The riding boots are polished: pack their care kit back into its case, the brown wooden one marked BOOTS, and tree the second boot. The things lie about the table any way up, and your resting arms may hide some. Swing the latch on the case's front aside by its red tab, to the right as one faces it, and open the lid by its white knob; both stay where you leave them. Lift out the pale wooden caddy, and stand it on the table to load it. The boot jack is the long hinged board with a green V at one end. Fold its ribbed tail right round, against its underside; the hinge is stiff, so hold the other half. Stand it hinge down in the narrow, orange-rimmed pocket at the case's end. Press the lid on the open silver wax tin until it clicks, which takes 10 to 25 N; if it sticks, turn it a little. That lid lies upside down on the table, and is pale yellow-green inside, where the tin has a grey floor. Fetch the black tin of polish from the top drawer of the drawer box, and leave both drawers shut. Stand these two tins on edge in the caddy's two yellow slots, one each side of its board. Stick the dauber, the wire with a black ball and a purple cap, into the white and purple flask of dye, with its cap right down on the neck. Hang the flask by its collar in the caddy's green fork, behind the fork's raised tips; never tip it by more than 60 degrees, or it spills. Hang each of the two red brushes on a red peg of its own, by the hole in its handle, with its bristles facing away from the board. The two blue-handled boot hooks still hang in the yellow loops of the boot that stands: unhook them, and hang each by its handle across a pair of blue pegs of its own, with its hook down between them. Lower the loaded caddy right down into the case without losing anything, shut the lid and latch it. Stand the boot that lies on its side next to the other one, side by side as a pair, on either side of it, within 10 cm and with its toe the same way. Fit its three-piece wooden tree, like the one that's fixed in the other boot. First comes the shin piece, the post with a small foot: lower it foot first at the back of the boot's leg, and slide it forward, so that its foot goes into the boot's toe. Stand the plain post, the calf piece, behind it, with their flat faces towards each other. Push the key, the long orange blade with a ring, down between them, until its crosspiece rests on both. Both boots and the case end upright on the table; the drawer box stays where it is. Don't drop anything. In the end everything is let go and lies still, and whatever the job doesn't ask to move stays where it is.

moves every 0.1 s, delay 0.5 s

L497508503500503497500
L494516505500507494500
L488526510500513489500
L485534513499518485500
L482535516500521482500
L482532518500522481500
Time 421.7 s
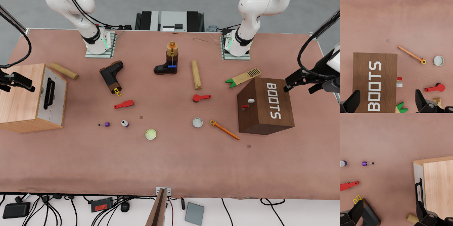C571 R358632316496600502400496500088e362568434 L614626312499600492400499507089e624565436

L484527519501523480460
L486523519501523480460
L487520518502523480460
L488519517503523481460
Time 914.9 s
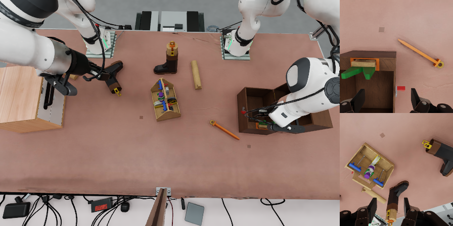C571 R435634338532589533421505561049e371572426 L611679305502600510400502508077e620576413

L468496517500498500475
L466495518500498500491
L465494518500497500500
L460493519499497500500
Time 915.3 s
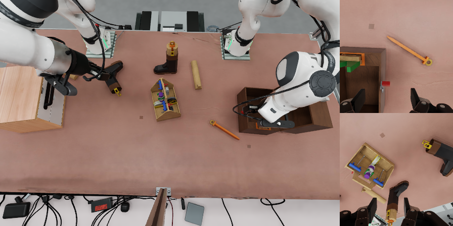C571 R435634338532589533421505561049e371572426 L600677309502600509400502505068e618574416

L468494517
L467494518500498500500
L466494518500497500500
L462493518500497500500
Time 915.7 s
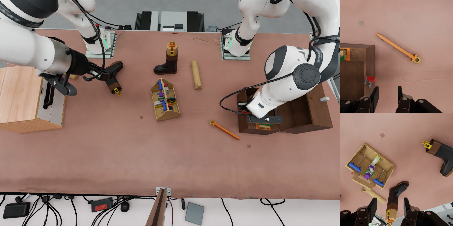C571 R435634338532589533421505561049e371572426 L588675312502600508400502503035e615573418

L469494516
L467493516500498500500
L466492516500497500500
L461491517500496500500
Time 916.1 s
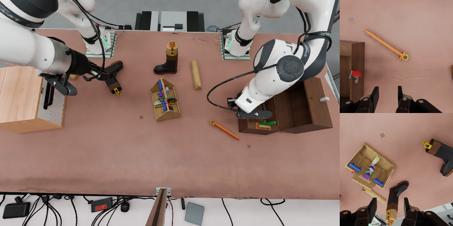C571 R435634338532589533421505561049e371572426 L577673316502600507400502501035e613572420

L468493514
L466492513
L465492513500497499500
L460491514500497499500
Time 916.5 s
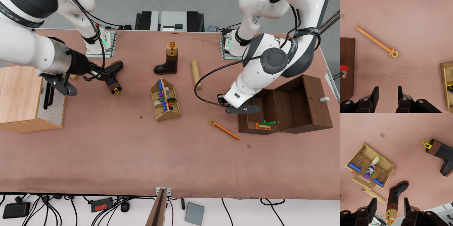C571 R435634338532589533421505561049e371572426 L566672320501600506400501499035e611572422

L467493511
L466494511501498499500
L465495510501497499500
L460496510500496499500
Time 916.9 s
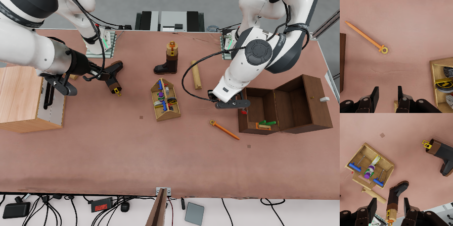C571 R435634338532589533421505561049e371572426 L555670324501600505400501496035e609572423

L467498507501497498500
L464500507501498498500e489509487
L462501506501497498500
L458500506500497498500
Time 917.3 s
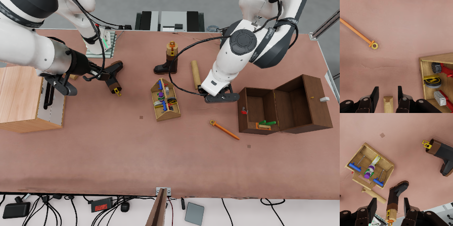C571 R435634338532589533421505561049e371572426 L544667328500600504400500493035e607572424

L469501501499498497500
L470502500499498496500
L468502501498497496500
L462502503498497496500
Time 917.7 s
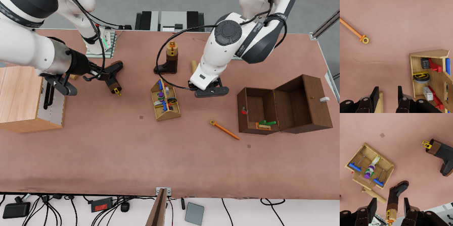C571 R435634338532589533421505561049e371572426 L533664333499600504400499490035e605572425

L469503501498498496500
L468505501498498495500
L466507500498497495500
L462509501497497495500
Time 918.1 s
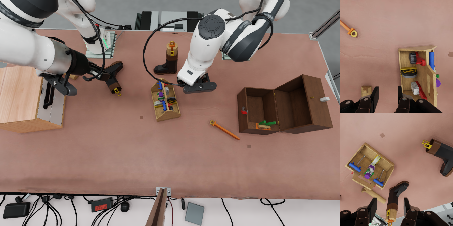C571 R435634338532589533421505561049e371572426 L522663337497600504401497488035e602574423

L469509499497498496500
L472514498497498496500
L478517496498498496500
L480518494498498496500
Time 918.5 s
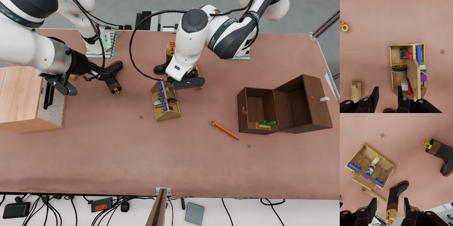C571 R435634338532589533421505561049e371572426 L510663341497600503401497484035e597576422

L482518494498498496500
L485516493497499497500
L490512492497499497500
L493511491497499497500
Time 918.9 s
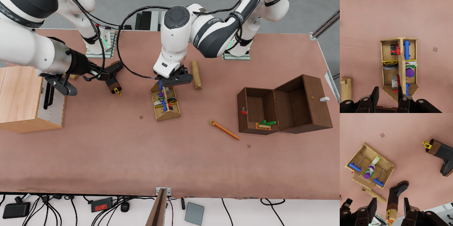C571 R435634338532589533421505561049e371572426 L499664344497600502402498482035e592580420

L495511490497499497500
L495512490497500497500
L494514490497500497500
L494514491497500498500
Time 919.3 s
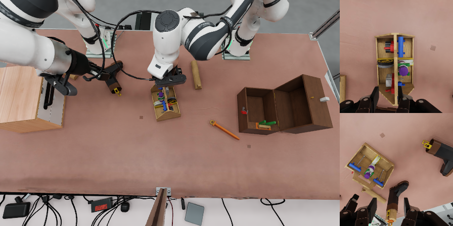C571 R435634338532589533421505561049e371572426 L494668346498600503402498480035e589583418

L493514490497500498500
L495512490496500498500
L497509489496500498500
L498507489496500498500
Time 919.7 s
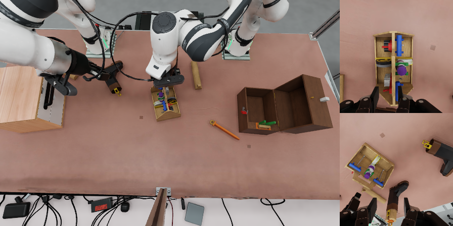C571 R435634338532589533421505561049e371572426 L492670347498600503402499479035e587584418

L499506489497500498500
L499506489497500498500
L499506489497500498500
L498505491
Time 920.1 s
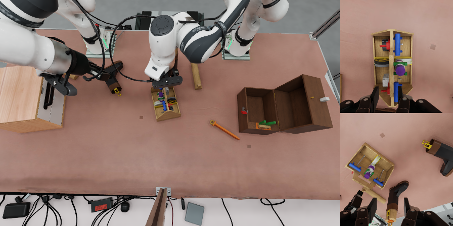C571 R435634338532589533421505561049e371572426 L491672347499600503402499479035e586585417

L498504494
L499502496
L500501498
L502499499
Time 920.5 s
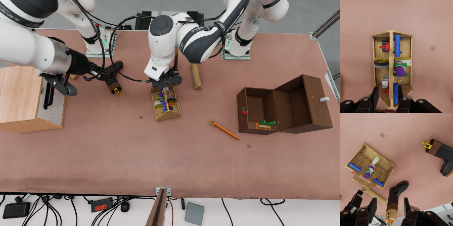C571 R435634338532589533421505561049e371572426 L491672346499600502402500479035e586585417

L502498500
L502499501
L501499502
L501499502
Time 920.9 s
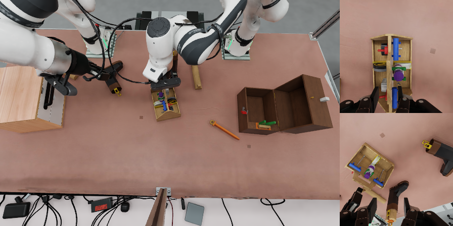C571 R435634338532589533421505561049e371572426 L490674344500600500402500479035e585587416

L501499502
L502499501
L502499501
L502499501
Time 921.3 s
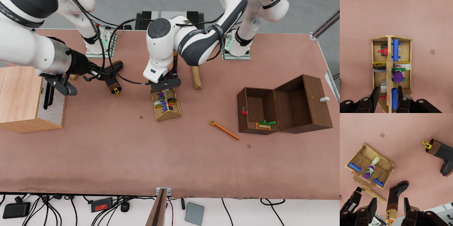C571 R435634338532589533421505561049e371572426 L490674344500600500402500479035e585587415

L502510502
L502520502
L502520502
L502524501
L501524500
L501524499
L501522499
L500519498
L500516498
L500514497
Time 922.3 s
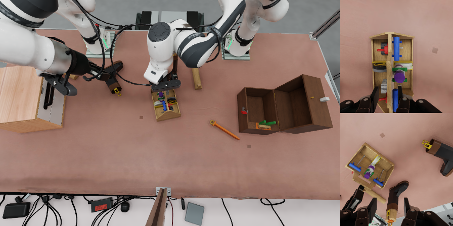C571 R435634338532589533421505561049e371572426 L491678345500600501402501480035e585587415

L500514497
L501514497
L501514497
L501511497
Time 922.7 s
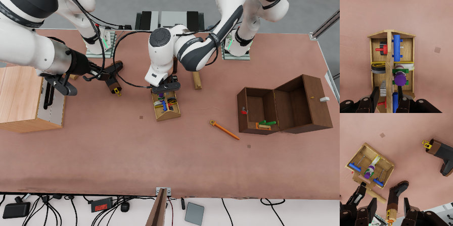C571 R435634338532589533421505561049e371572426 L491684345500600501402501480035e584588414

L501508497
L500506497
L500505497
L500505498
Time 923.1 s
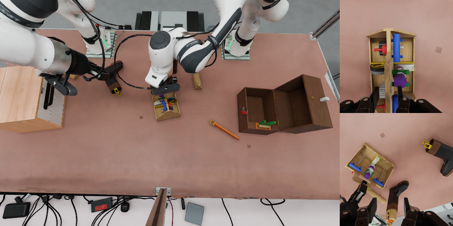C571 R435634338532589533421505561049e371572426 L491686345500600501402501480035e584588414

L500504499
L500502500
hold
hold
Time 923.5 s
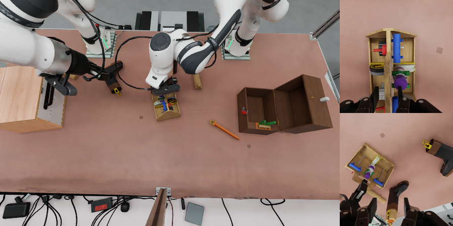C571 R435634338532589533421506561049e371572426 L491688345500600501402500480035e584589414

hold
L500499500500500500466
L500499500500500500466
L500499500500500500467
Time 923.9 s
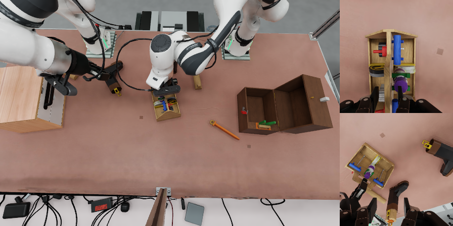C571 R435634338532589533421506561049e371572426 L491689345500600500402500479035e584589414

L500499500500500500483
L500499500500500500491
L500499500500500500491
L500499500500500500491
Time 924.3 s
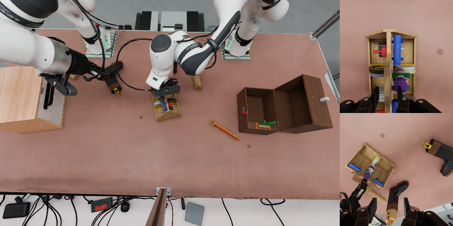C571 R435634338532589533421506561049e371572426 L491689345500600500402500479034e584589414

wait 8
L500489500
L500479500
L500469500
L500458501
L500448501
L501442502
L508436502
L514433502500502501491
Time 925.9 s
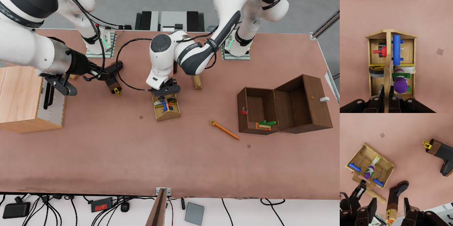C571 R435634338532589533421506561049e371572426 L491689345500600500402500479009e584589414

L522432502501503501491
L529432501501504501491
L536435501502505502491
L541439501502505502491
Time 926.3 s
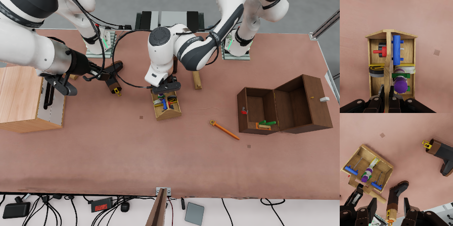C571 R435634338532589533421506561049e371572426 L491682344501600500402501479009e584588415

L545445502503505503491
L547450505503505503491
L548456508504505503491
L547460509503506503491
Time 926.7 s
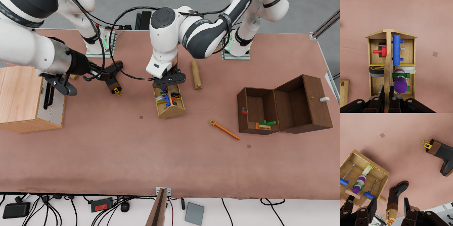C571 R435634338532589533421506561049e371572426 L497665343502600498402502480009e589583418

L538467511503505503491
L537469510503505503491
L538470510503505504491
L532473510503505504491
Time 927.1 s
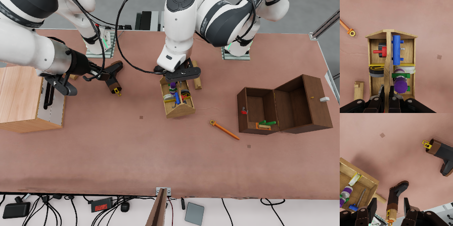C571 R435634338532589533421505561049e371572426 L509651340503600497402502482009e595577422

L537473509503505504491
L540472509502505504491
L534475510502505504491
L537474509502505504491
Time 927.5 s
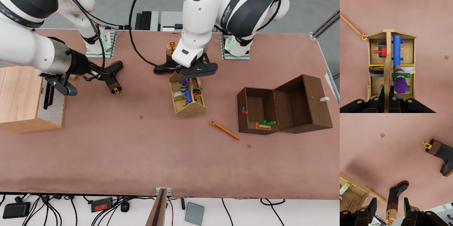C571 R435634338532589533421505561049e371572426 L521645339504600498401503485009e602572426

L539475509502505504491
L533477510502505504491
L536477509502505504491
L538477509502505504491
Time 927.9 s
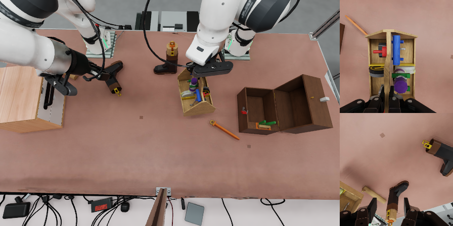C571 R435634338532589533421505561049e371572426 L531641338504600498401503488009e606570430

L532479509502505505491
L535479509502505505491
L538479508502505505491
L532480509501505504491
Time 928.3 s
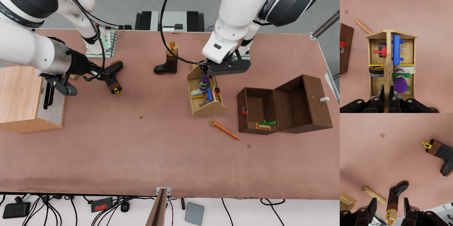C571 R435634338532589533421505561049e371572426 L542637337504600498401504490009e611567434

L535480508501505504491
L536481508501505505491
L530482509501505505491
L534483508501505505491
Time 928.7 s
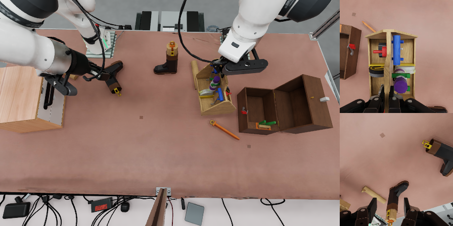C571 R435634338532589533421506561049e371572426 L554635336504600499400504492009e615566438

L536483508501505505491
L530483508500505505491
L533484507500505504491
L535484507500506504491
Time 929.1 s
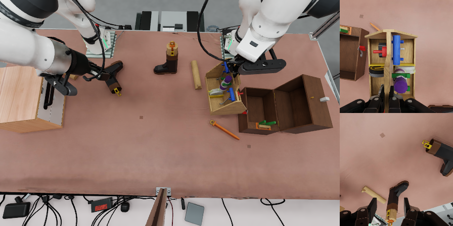C571 R435634338532589533421506561049e371572426 L567633335504600500400504495009e618565442

L529485507500505504491
L533485506500505504491
L536486505500505504491
L531486505499505504491
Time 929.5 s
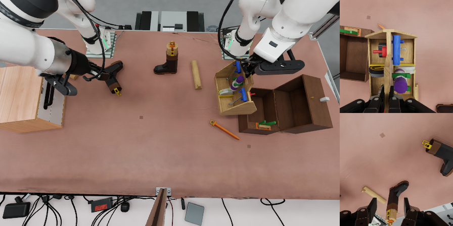C571 R435634338532589533421506561049e371572426 L579632334504600500400504497009e621564445

L534487505499506503491
L536487504499506503491
L530487504499506503491
L534489503498505502491
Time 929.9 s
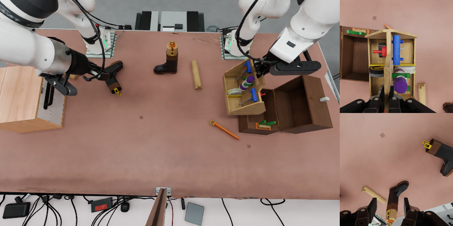C571 R435634338532589533421506561049e371572426 L590632333503600501400503499009e624564447

L537490502498505502491
L532490502498505502491
L535492500497506501491
L537493499497506501491
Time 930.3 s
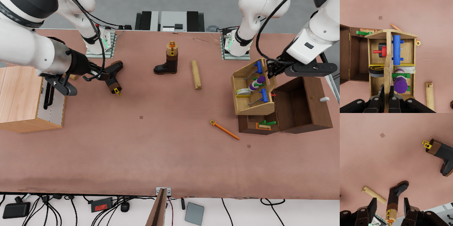C571 R435634338532589533421506561049e371572426 L602632333502600502400502502009e626563448

L532493499496506501491
L531495498496505500491
L527496498496505500491
L523496499496505500491
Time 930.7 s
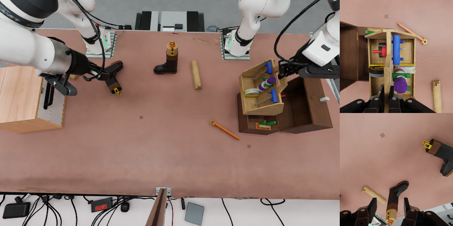C571 R435634338532589533421506561049e371572426 L613633333501600503400501504009e627563449

L520495499496504500491
L516493499496504500491
L513492498496504499491
L511491498496504499491
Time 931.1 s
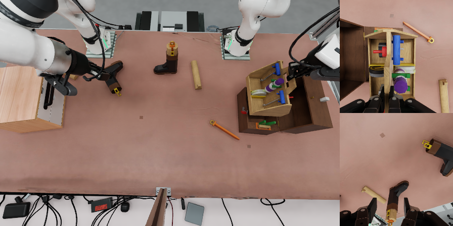C571 R435634338532589533421506561049e371572426 L623636332500600504400500506009e629563449

L510490498496504499491
L510490498496504500491
L510491498496504500491
L510491498496504500491
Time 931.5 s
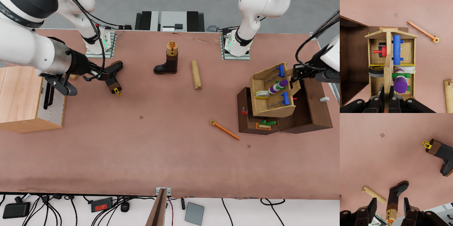C571 R435634338532589533421506561049e371572426 L628638332500600504400499507009e629563449

L507490498497503499491
L504488498497503499491
L502486498497503499491
L501486497496503499491
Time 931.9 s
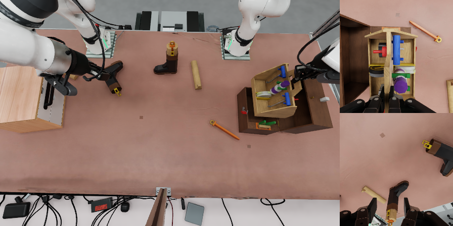C571 R435634338532589533421506561049e371572426 L631640332500600503400499508009e630563449

L501486497496503499491
L501486497496503499491
L501486498497503500491
L500488500498502500491
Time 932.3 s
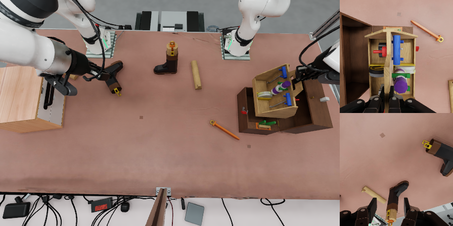C571 R435634338532589533421506561049e371572426 L633641332500600503400499508009e630563449

L500492500
L500496500
hold
hold
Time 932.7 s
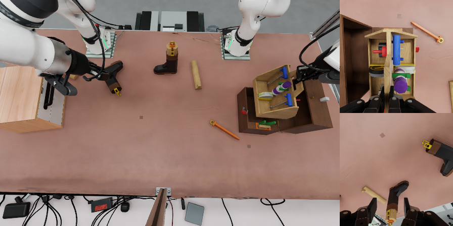C571 R435634338532589533421506561049e371572426 L633640331500600502400500509009e630563450

L500502500
L500502500
L500502500
hold
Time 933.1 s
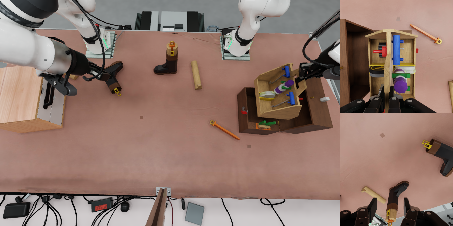C571 R435634338532589533421506561049e371572426 L633637331500600499401500510009e630563452

L500502499
L500501498
L500501498
L500500498
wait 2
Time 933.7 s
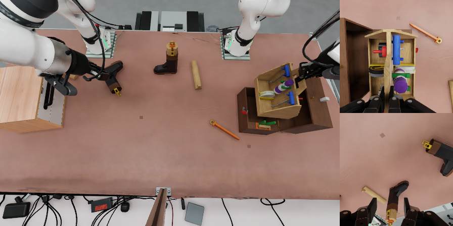C571 R435634338532589533421506561049e371572426 L633637332500600500401500510009e630563452

hold
hold
hold
hold
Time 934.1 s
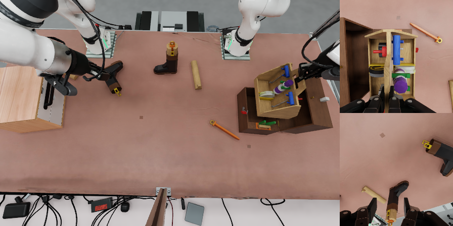C571 R435634338532589533421506561049e371572426 L633638332500600500401500510009e630563451

hold
hold
hold
hold
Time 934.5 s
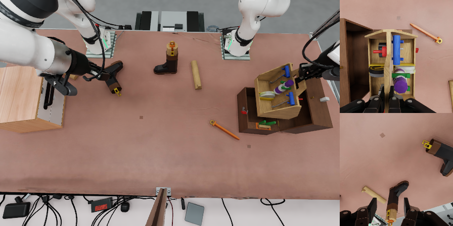C571 R435634338532589533421506561049e371572426 L633637331500600500401500510009e630563451

L500505500
L500509499
L500514499
L500518499
L500524498
L500529498
L500524498
L500523499
L500520499
L500519499
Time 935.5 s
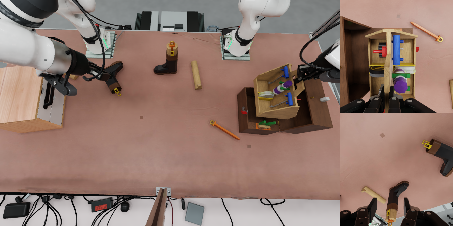C571 R435634338532589533421506561049e371572426 L633640331500600502401500510009e630563450

L500516499
L500515500
L500513500
L500513500
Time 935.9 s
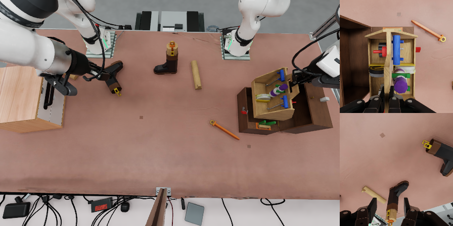C571 R435634338532589533421506561049e371572426 L633646331501600502401500510009e629563448

L500513500
L500514499
L500512499
L500509499
